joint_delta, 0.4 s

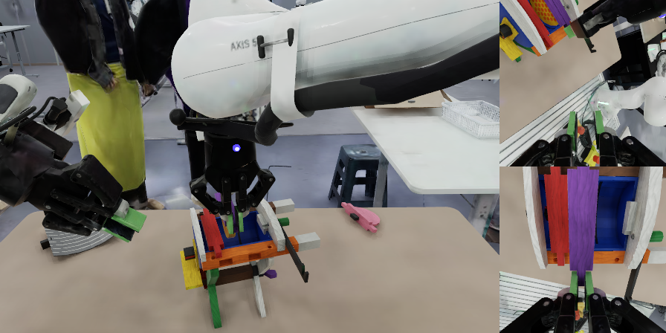R joints 35 5 12 -101 -2 105 32, 405 17 225, 0 0 -100, 28 -96 0, 10. L joints -10 -55 -9 -155 -58 113 18, 284 136 306, 12 -77 -63, -29 -63 72, 22. Camera -90 -28 567, 90 3 -44, 3 -100 -2

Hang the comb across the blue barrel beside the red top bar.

R499501500483498519501490 L500499500500500500500499
